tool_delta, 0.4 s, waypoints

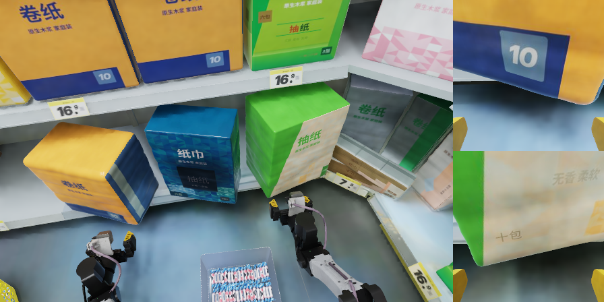R 175 883 487, -13 22 97, 99 0 14, 94. L -459 891 367, -12 23 97, 99 -1 13, 94. Camera 936, -5 76 64, 100 6 0

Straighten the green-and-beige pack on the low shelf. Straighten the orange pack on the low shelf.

R506495561500499499500 L518510559502502500500
